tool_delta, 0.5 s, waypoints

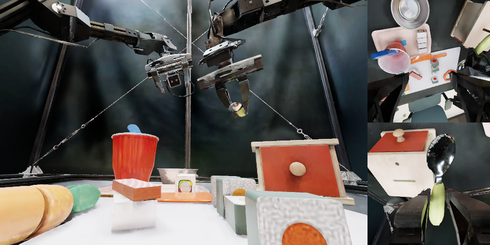R 135 -130 364, 27 94 21, -86 14 48, 18. L -32 -222 416, 25 93 -26, 96 -28 -8, 61. Camera 57, -1 -27 96, 100 -2 0

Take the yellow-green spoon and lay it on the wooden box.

R441424537504517573482 L504434509508495498501
